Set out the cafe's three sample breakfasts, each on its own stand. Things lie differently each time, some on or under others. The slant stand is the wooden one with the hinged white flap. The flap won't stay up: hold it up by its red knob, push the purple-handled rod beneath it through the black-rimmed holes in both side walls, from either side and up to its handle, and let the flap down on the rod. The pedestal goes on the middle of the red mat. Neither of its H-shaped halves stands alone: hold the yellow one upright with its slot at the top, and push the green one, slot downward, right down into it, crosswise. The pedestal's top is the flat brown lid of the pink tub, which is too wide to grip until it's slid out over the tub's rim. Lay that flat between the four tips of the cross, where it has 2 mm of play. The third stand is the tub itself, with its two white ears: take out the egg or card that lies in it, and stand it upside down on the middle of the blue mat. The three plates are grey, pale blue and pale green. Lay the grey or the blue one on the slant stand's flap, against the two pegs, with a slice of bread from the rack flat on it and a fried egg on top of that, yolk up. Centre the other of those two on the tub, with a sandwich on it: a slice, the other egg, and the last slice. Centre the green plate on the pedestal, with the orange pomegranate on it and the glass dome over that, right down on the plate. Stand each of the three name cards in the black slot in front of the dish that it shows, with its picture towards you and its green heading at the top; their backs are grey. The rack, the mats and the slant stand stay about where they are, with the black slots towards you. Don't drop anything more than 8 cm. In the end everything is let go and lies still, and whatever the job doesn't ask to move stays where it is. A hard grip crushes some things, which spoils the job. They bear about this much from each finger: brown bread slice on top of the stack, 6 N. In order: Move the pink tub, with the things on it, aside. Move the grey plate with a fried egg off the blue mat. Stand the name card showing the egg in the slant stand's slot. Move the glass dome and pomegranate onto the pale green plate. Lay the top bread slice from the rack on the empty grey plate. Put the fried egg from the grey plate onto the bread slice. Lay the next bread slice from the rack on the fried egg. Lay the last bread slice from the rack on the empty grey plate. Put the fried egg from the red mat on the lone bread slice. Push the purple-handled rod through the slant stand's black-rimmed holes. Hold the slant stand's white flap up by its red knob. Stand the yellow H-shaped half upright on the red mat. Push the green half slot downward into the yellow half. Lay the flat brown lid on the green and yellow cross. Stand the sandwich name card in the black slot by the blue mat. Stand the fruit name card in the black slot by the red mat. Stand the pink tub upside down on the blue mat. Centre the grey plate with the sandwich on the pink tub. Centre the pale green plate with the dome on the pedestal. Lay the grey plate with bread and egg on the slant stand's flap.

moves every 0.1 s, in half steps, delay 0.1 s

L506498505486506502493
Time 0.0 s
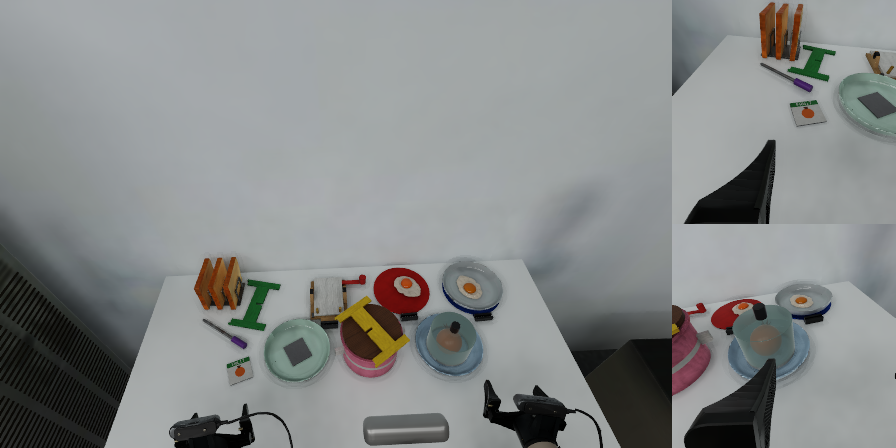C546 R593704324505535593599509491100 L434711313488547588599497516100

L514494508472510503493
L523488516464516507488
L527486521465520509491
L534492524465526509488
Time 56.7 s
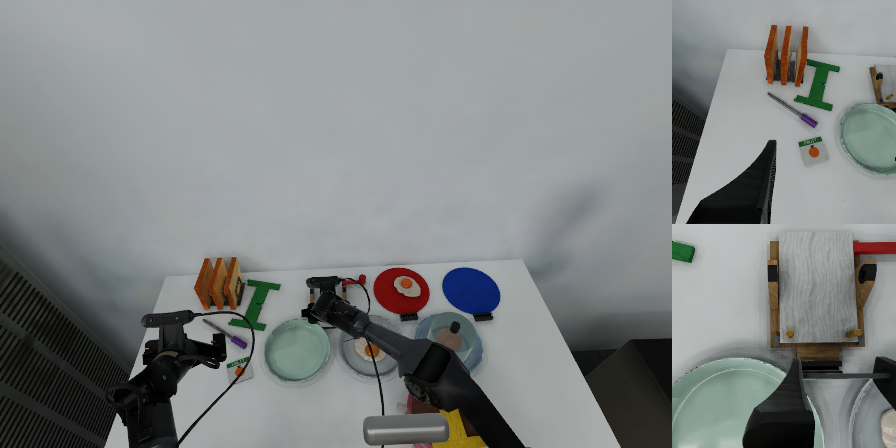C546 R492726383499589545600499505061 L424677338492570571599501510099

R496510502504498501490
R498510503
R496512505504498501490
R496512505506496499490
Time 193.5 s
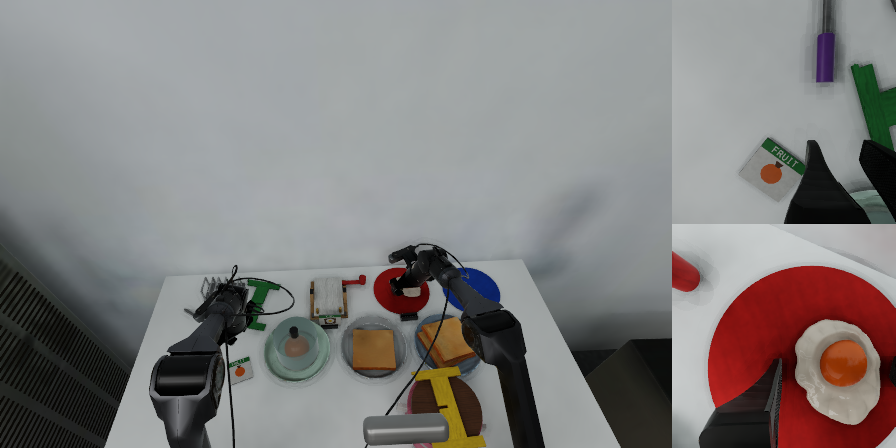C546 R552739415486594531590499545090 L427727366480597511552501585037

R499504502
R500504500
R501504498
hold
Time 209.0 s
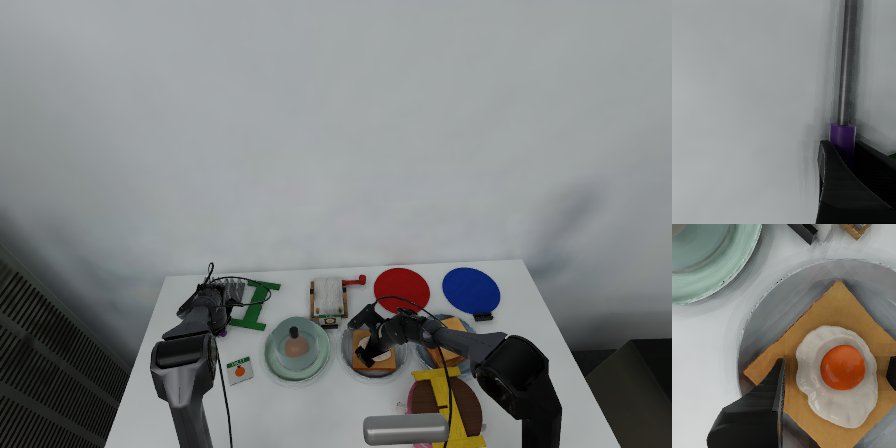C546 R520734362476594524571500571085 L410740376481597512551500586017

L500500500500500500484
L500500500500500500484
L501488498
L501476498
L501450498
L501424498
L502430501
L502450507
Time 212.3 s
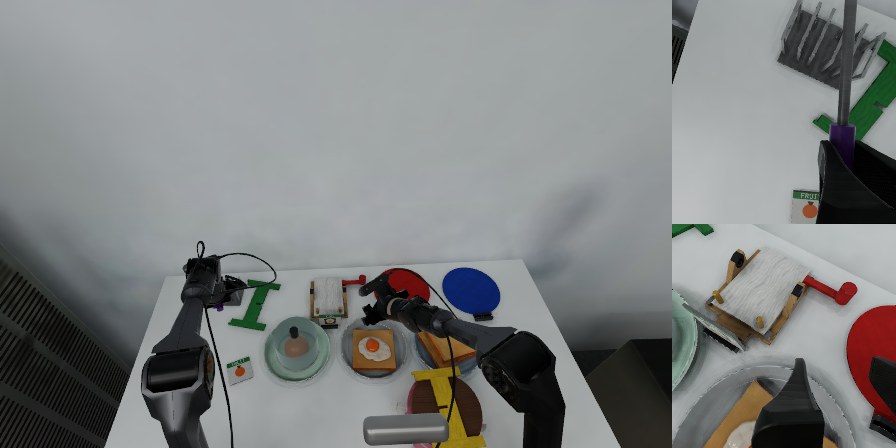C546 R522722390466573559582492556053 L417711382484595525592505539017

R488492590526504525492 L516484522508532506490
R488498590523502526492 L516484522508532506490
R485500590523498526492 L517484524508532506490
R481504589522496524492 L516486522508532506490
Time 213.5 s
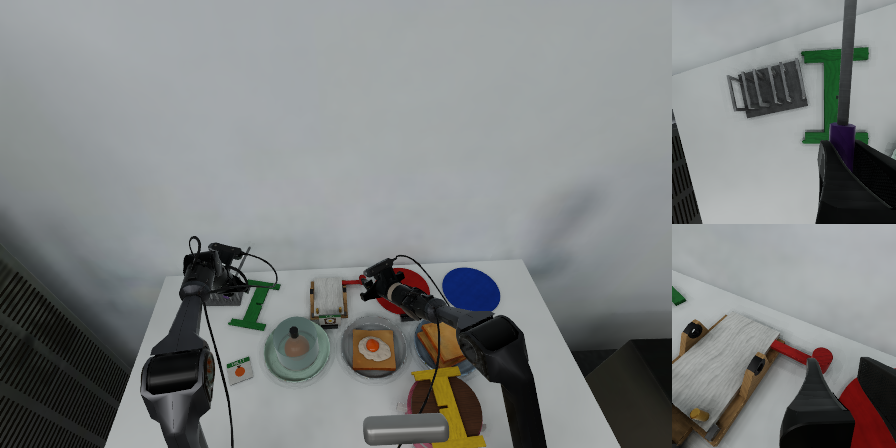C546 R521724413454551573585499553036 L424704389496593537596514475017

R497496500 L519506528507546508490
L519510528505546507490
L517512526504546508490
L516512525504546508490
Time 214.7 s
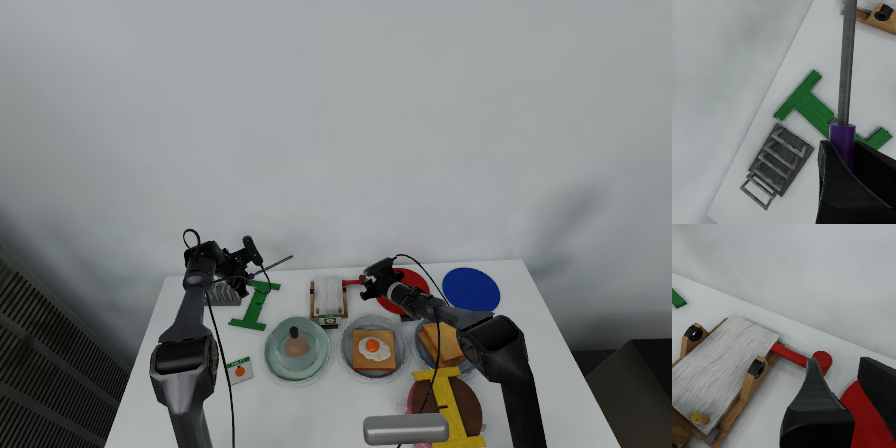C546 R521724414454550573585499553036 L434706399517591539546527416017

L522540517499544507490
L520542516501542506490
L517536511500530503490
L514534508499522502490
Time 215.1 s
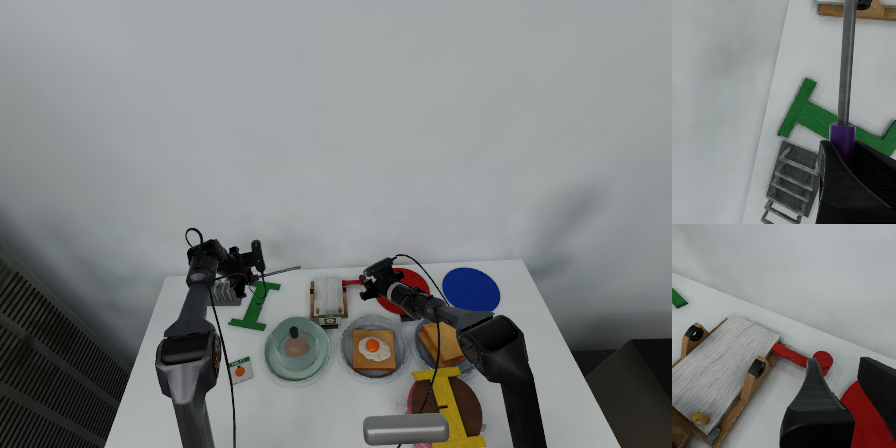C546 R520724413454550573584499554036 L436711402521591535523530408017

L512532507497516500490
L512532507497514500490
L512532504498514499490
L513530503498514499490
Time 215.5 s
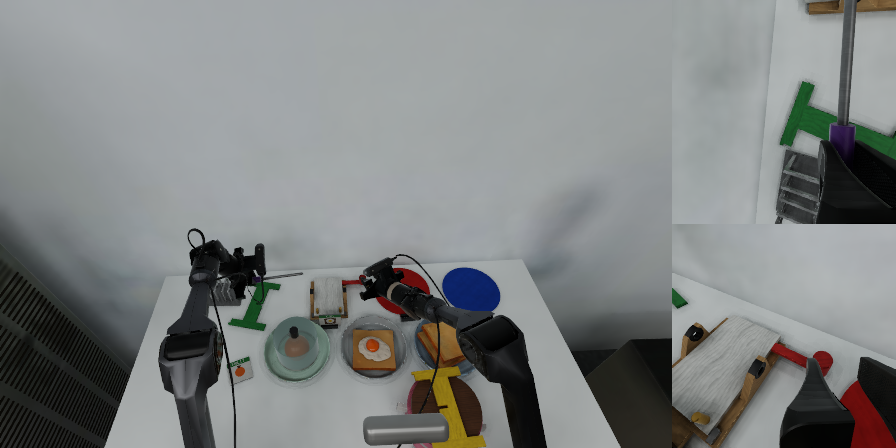C546 R520724413454550573584499554036 L437714403523591533513531406017

L513530505498512499490
L511530506498512499490
L512524504498508499490
L510518503
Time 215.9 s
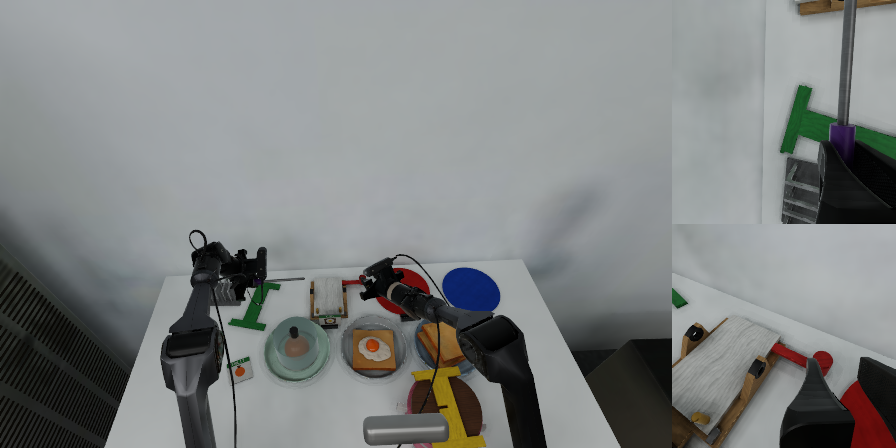C546 R520724413454550573584499554036 L437717403525591532506532405017

L509514502
L509514502
L507514501
L507514501
L507512501
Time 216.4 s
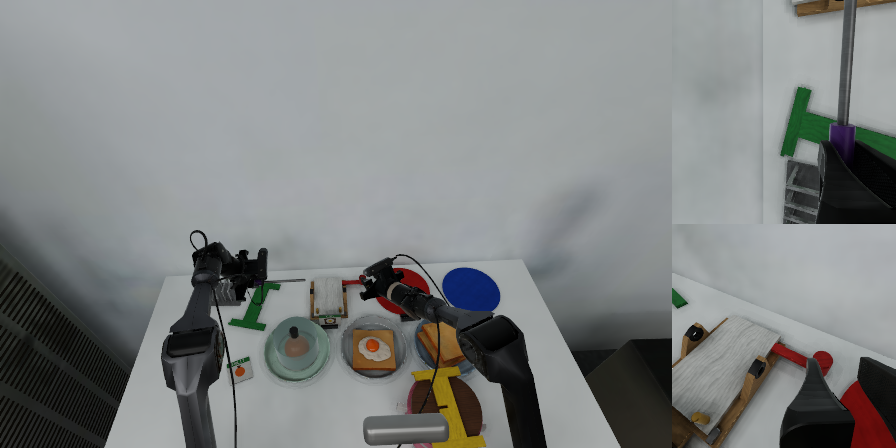C546 R520724413454550573584499554036 L438718403525591532505531405017

L504508501
L502504501
hold
hold
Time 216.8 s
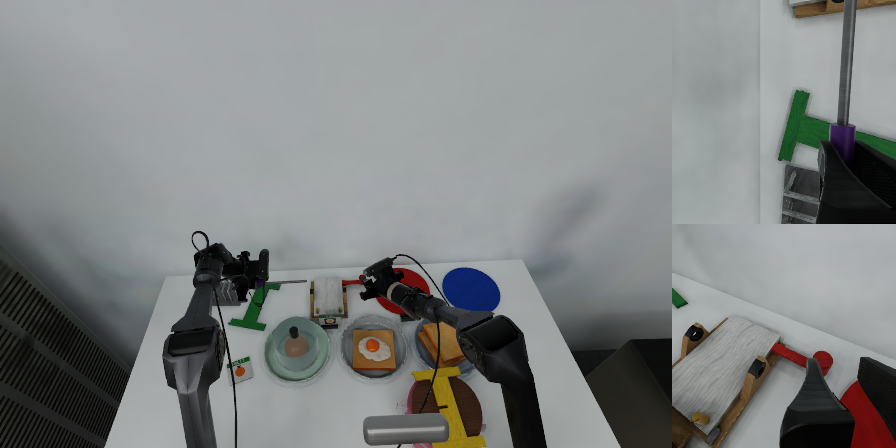C546 R520724413454550573584499554036 L439719403526591531505530405017

hold
R490518513 L499518502
R481534521 L498534503
R482532519 L498532503
R485530519 L497540500
R487524520 L497540500
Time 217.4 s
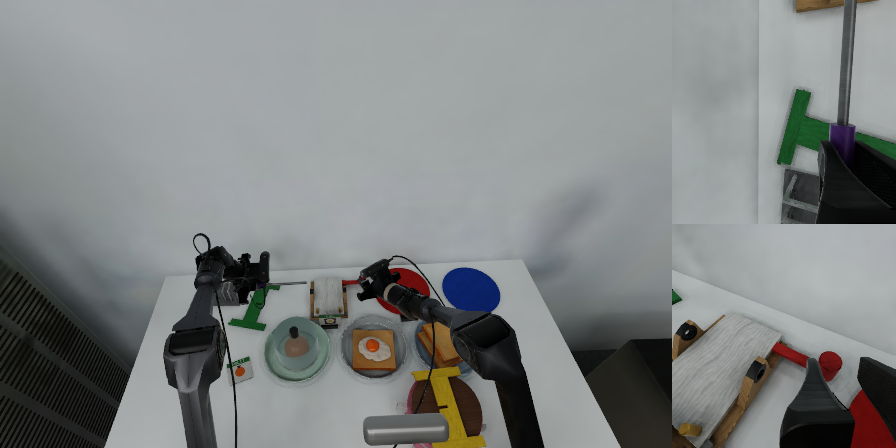C546 R518728415454551573584499554036 L439723404526591531505531405017

R488520521 L497536500499498502490
R490518515 L497534500
R493516512 L498530499
R494514511 L500526497
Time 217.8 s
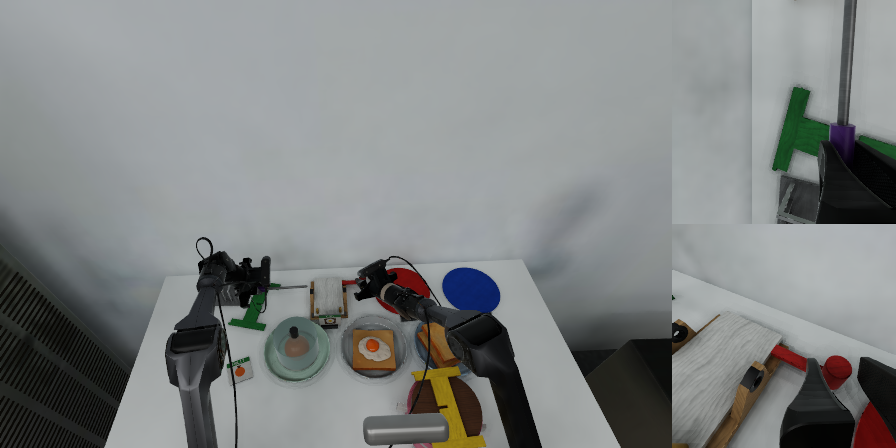C546 R517731418454550573584499554036 L438728404526591531506531405017

R494512511 L500524497
R497510508 L501518498
R498508506 L501518498
R499506504 L501520498
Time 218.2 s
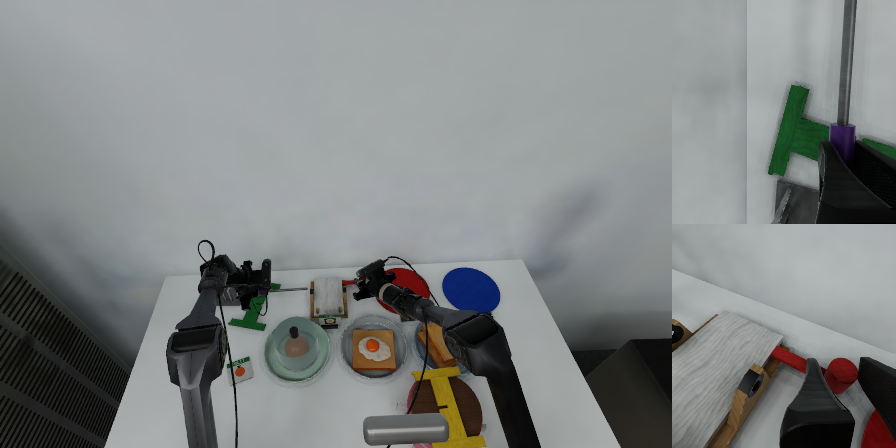C546 R516733419454550573584499554036 L438731404525591531506531405017

R499504504 L502518497
R500504503 L502514497
R500504503 L502508497
R502504501 L501506496
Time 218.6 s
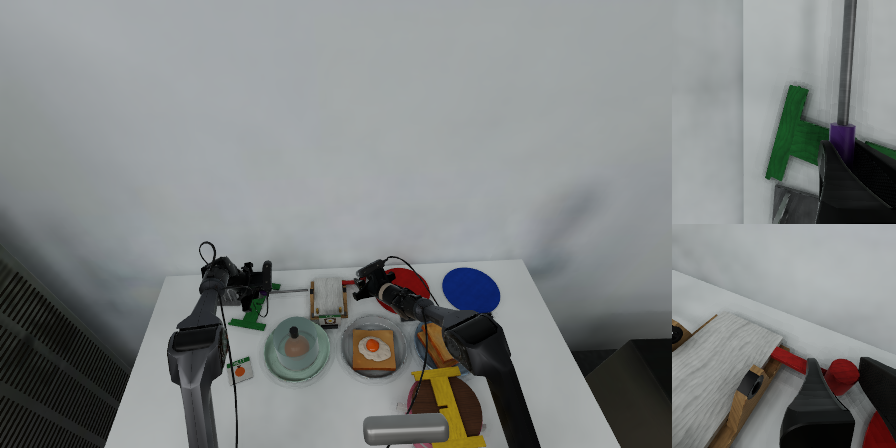C546 R516733419454550573584499554036 L438733404525591531506531405017

R502504501 L500504497
R502502501500500500495 L500504497
R502500501502500501495
R502500501502500501492
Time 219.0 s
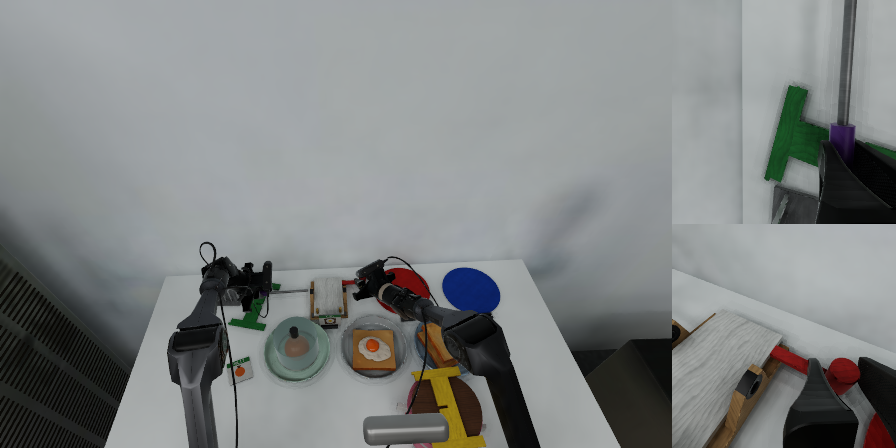C546 R516733419454550573584499554033 L439733404525592531506531405017

R502498501502500501492
R500498500500500503492
R500498500500500503492
R498500499500500503492
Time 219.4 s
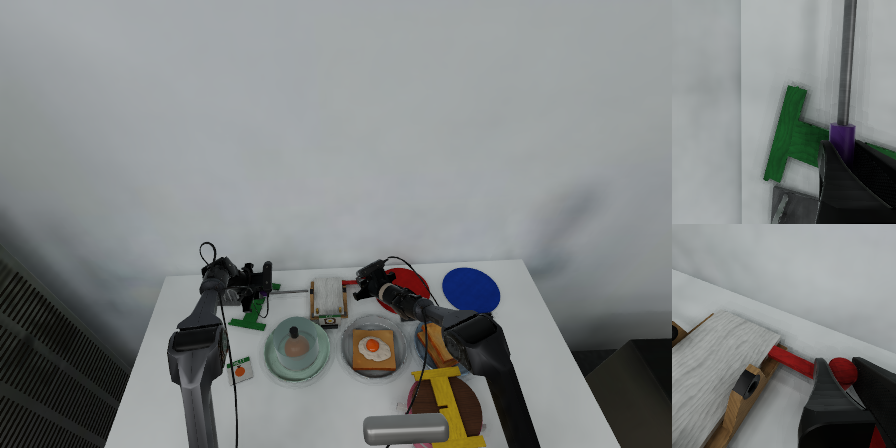C546 R516733420454550574585499553023 L439733404526592531506530405017

R497500498500500500492
R498500499500500500495
R498500499500500500495
R498500499499500502506
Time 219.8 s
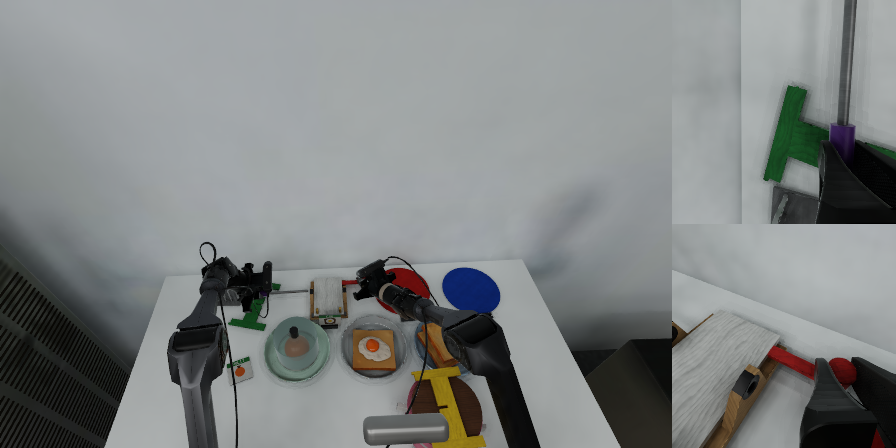C546 R516733420454550574585499553022 L439733404526592531506530405017

hold
hold
hold
L501502498
L500504497
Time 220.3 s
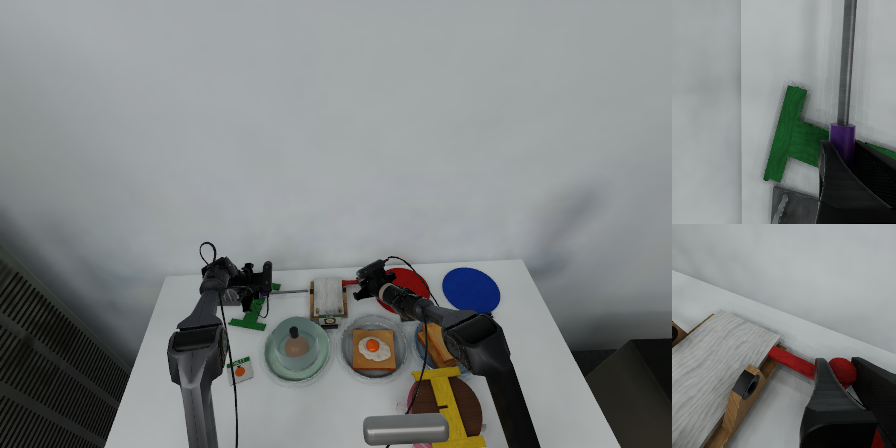C546 R516733420454550574585499553022 L439733404526592531506530405017

L501506498500500503490
hold
hold
L502498501
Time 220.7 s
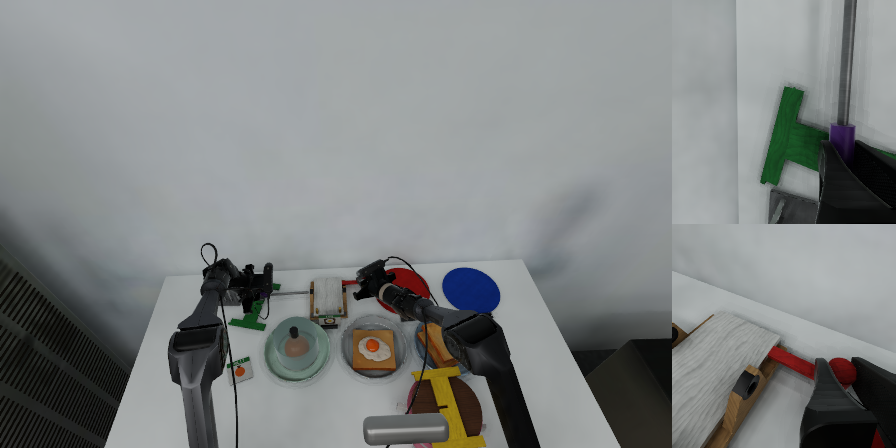C546 R516733420454550573585500553022 L439735404525592531506530405017

L504498501
L510498500
L513498503
L516496502
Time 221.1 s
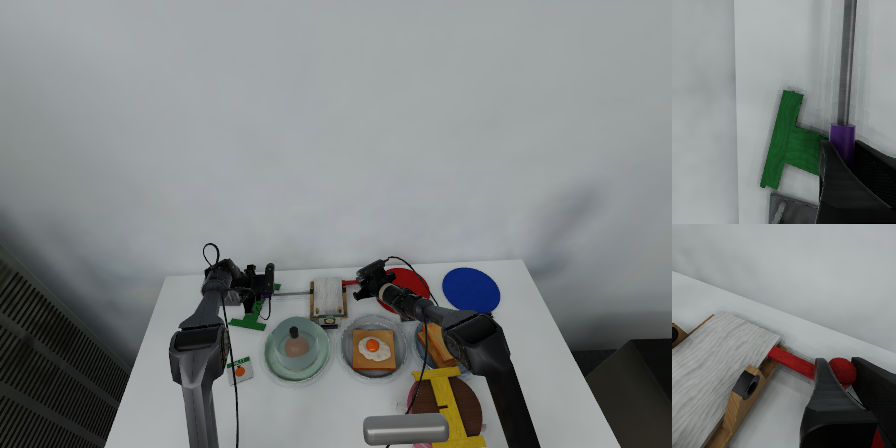C546 R516733420454550573585500553022 L440735404525592531505530405017

L509494502
L504496501
L500496500
L500494500
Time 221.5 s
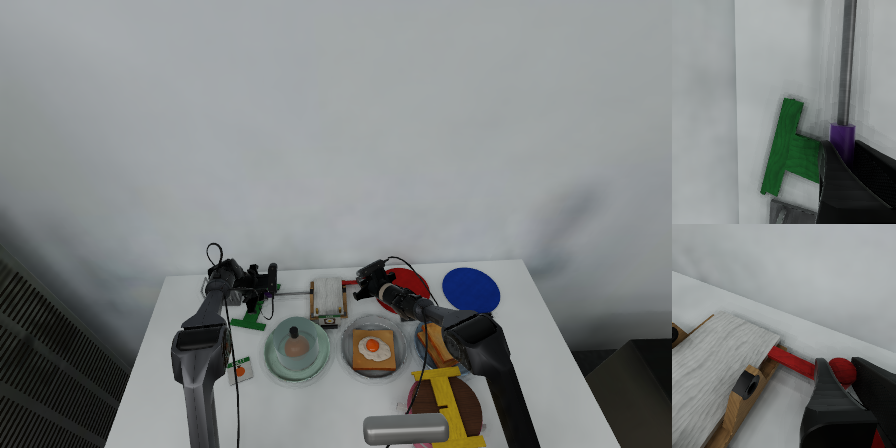C546 R516733420454550573585500553022 L442735404525592531505530405017

L500496500
L500496500
L500496500
L500496500
L499496502
L499496502
hold
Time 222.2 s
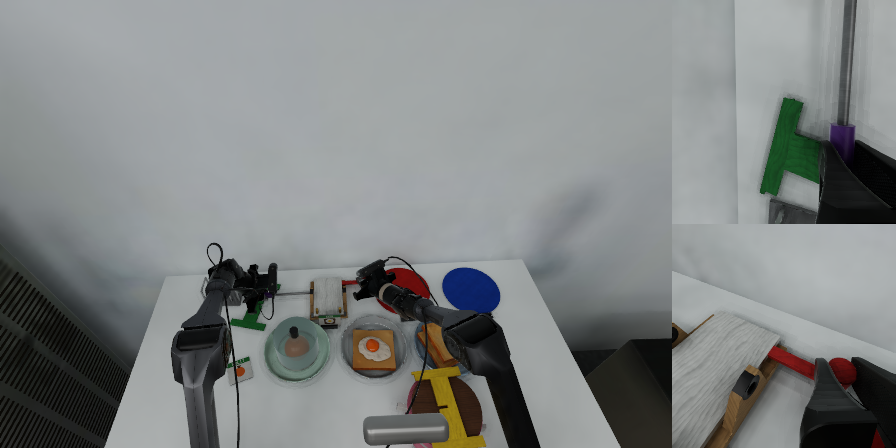C546 R516733420454550573585500553022 L442735404525592531506530405017

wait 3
R500484497516500500500 L496498502
R501470493530500501500 L492496501
R501460488540500501500 L492498501
R501456486543502500500 L494498501
R501456483543502500500
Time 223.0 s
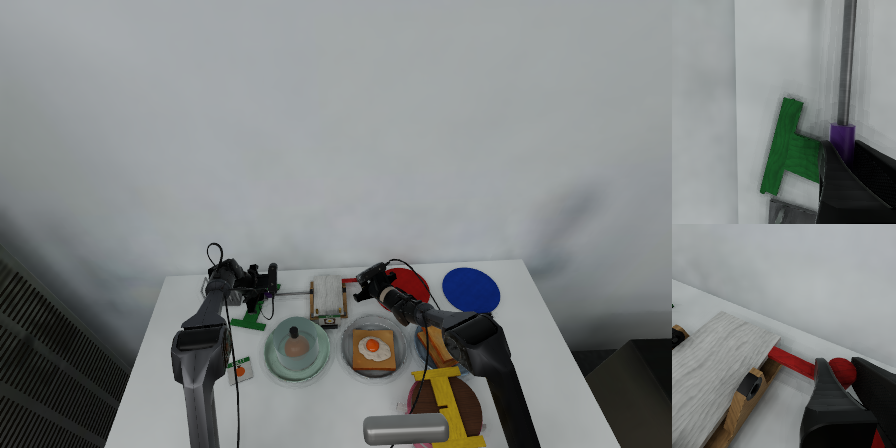C546 R516729419453538580584493553022 L442735404525592531506530405017

R500456480543502500500
R500456477543502500500
R500458474543502500500
R499470482530502501500
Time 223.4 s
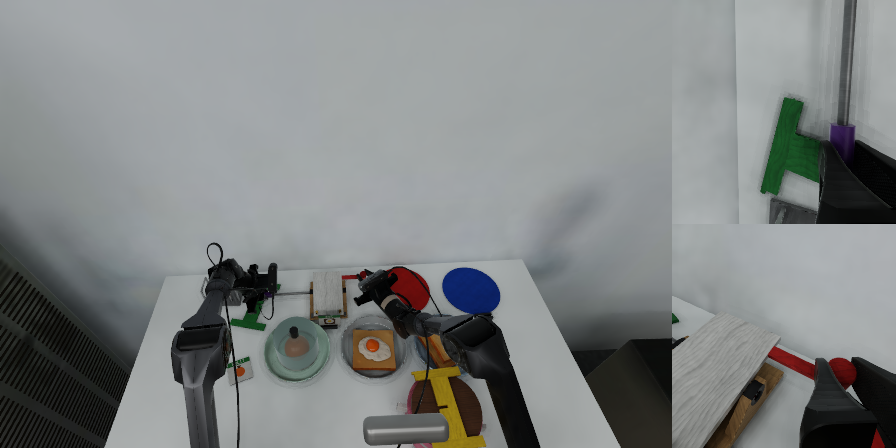C546 R516723416453518586585482550022 L442735404525592531505531405017

R500482490518502499500
R500492497507500501500 L516500500
R498496499 L532500502
L544500502
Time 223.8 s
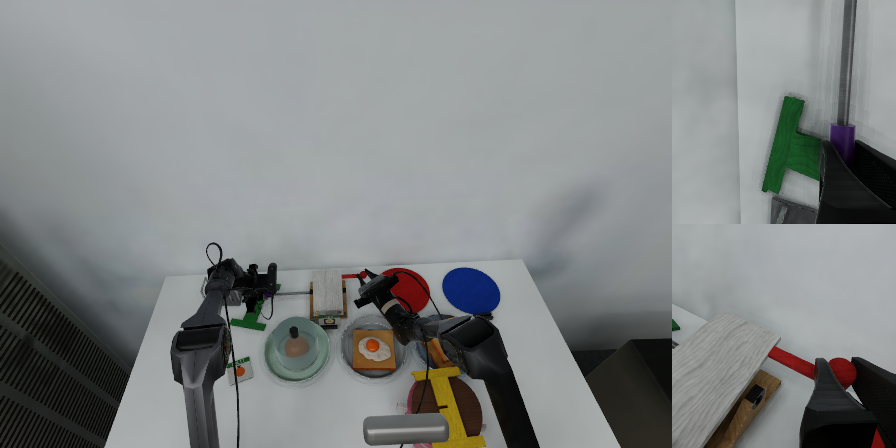C546 R516720414453509588585477548022 L441735404524592531505531405017

L553500503
L555500505
L552500505
L550498504
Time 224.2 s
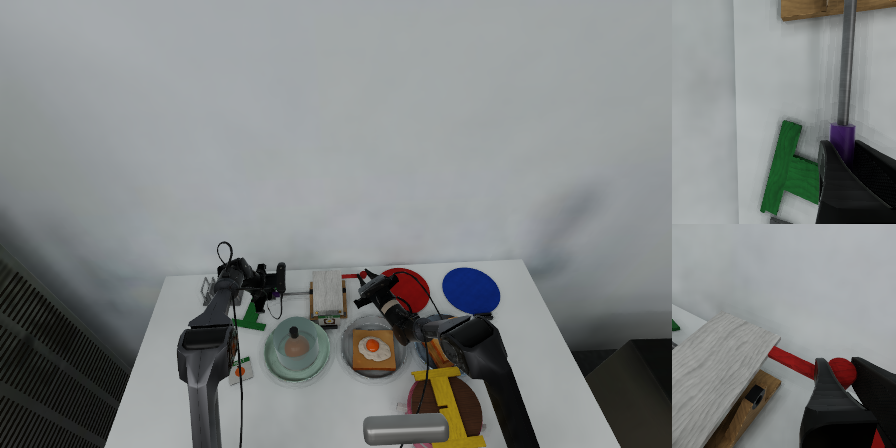C546 R516720414453509588585477548022 L448735404525592530505530405017

L550498504
L548498504
L542498505
L536498506
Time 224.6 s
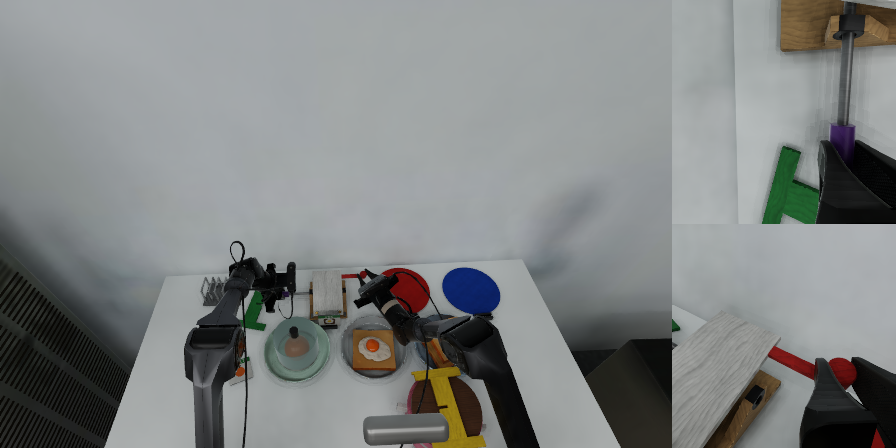C546 R516720414453508588585477548022 L455735404524592530505530405017

L526500505
L522500504
L522500504
L526502505
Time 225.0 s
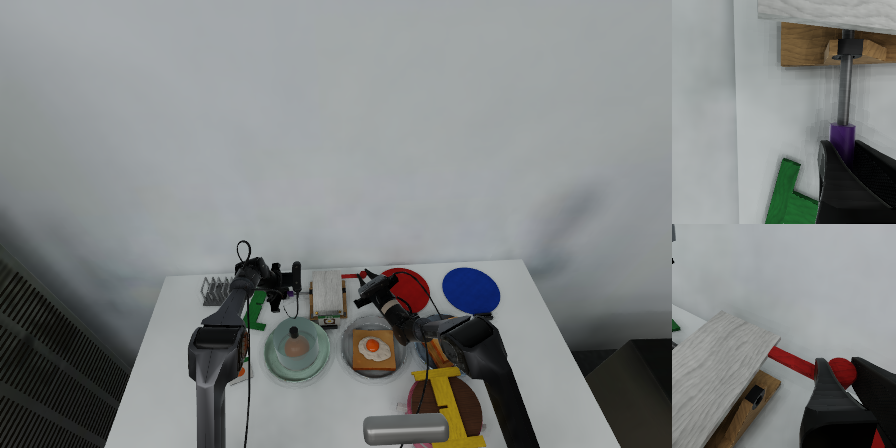C546 R516720414453508588585477548022 L458735404524592530505530405017

L528500507
L529500505
L525502504
L519502505
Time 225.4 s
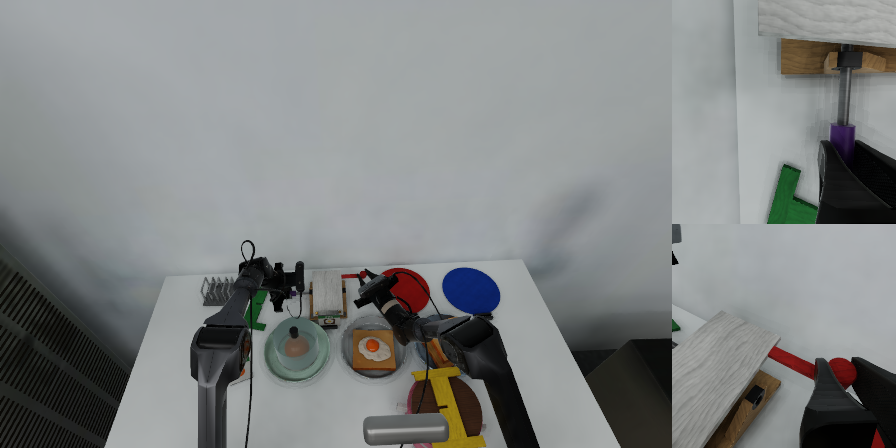C546 R516720414453508588585477548022 L460734404523593530505530405017

L516502505
L516502505
L516502505
L515502504
L512502504
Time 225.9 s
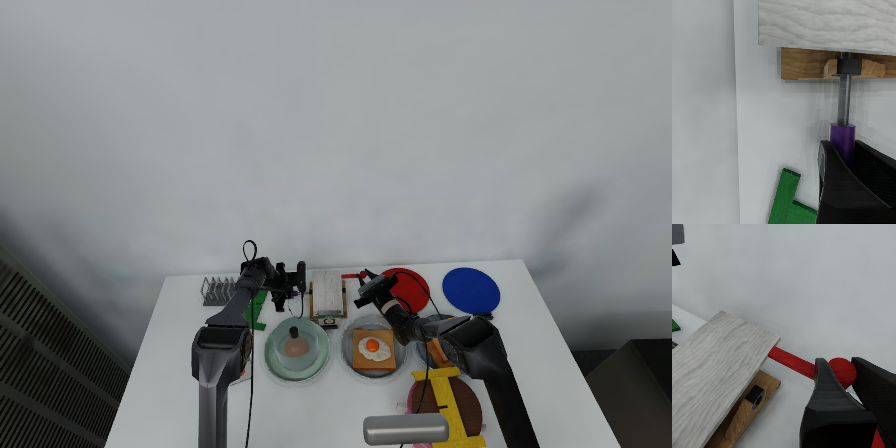C546 R516720414453508588585477548022 L462734405523592530505530405017

L506502505
hold
hold
hold
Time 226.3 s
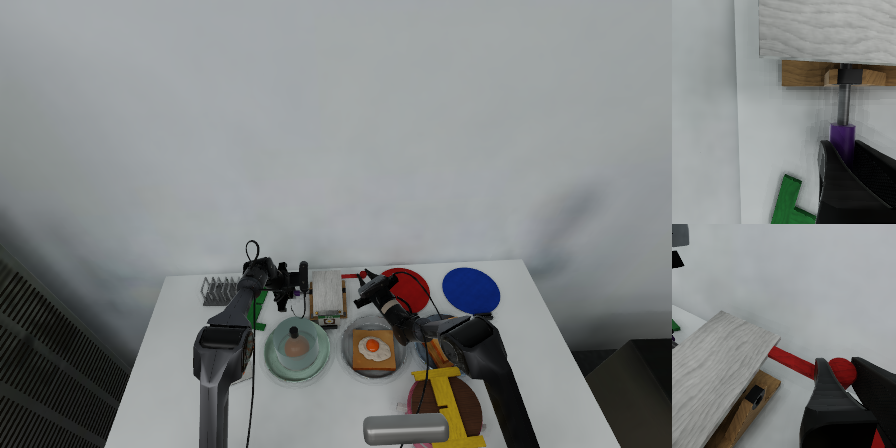C546 R516720414453508588585477548022 L463735405524592530504530405017

hold
L500498500
L503498500498500499490
L510498500
L516498500
L520498500
L521498499
L521498499
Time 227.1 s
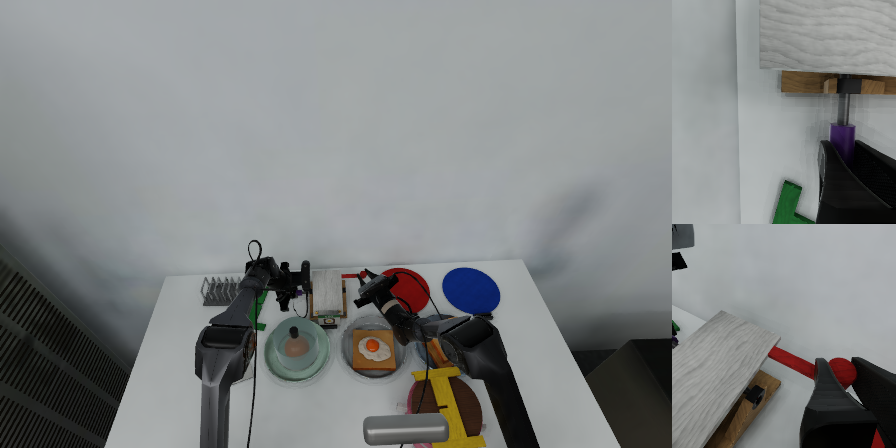C546 R516720414453508588585477547022 L465735405524592530505530405017

L518498499
L518498499
L518498499
L518498499
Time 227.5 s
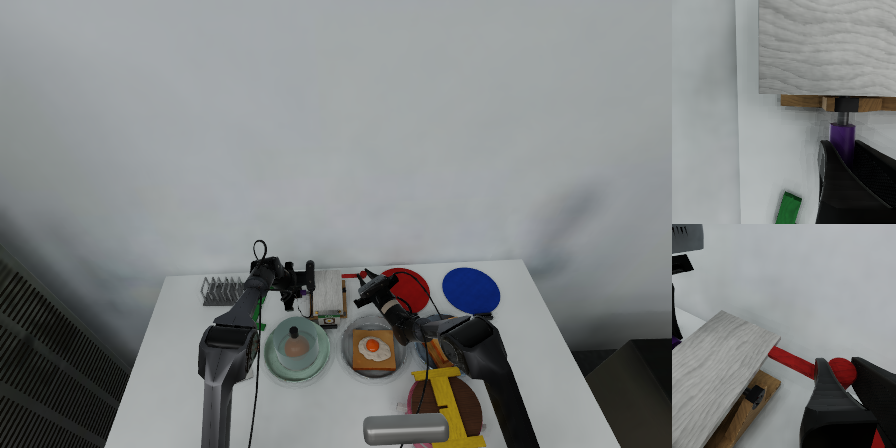C546 R516720414453508588585477547022 L468735405525592530505530405017

L517498501
L511498499
L506498499
hold
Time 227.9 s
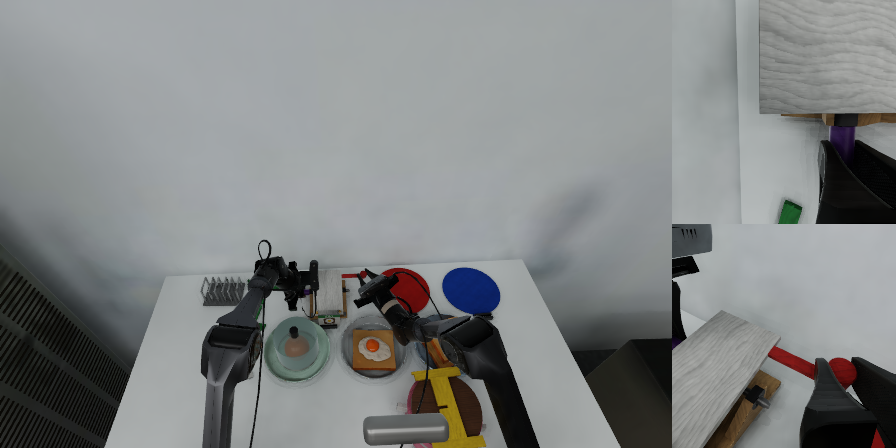C546 R516720414453508588585477547022 L470735406524592530505530405017

hold
hold
hold
hold
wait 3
